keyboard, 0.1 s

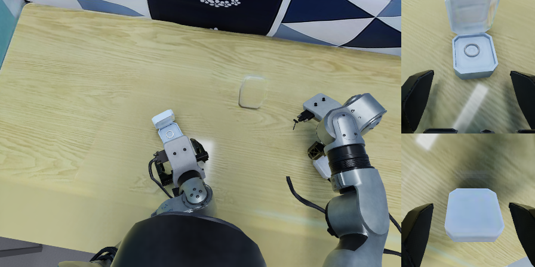R 272 648 172, 2 100 -6, 86 1 51, 69. L -55 673 176, -31 58 76, 93 1 37, 75. Camera 708, 0 95 30, 100 0 0

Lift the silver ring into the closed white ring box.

R> d1 r5 s2 i3 j2 L> a4 r3 s3 i1 e8 l1
